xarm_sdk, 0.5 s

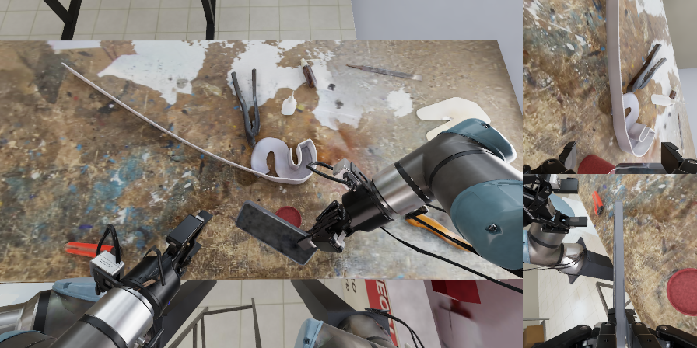R 275 -134 211, -41 64 -65, 60 -35 -72, 12. L 301 76 213, 60 -35 -72, 62 -36 69, 88. Camera 294 -38 682, 25 -1 -97, -1 -100 1
right.set_servo_cartesian([274.9, -133.8, 211.1, -132.1, -13.7, 45.1])
right.set_gripper_position(117)
left.set_servo_cartesian([300.7, 75.7, 212.8, 136.0, 0.1, 59.7])
left.set_gripper_position(850)

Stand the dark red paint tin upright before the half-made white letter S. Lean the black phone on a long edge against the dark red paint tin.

right.set_servo_cartesian([275.1, -133.8, 211.1, -132.1, -13.7, 45.1])
right.set_gripper_position(0)
left.set_servo_cartesian([300.8, 106.8, 202.9, 136.0, 0.0, 59.7])
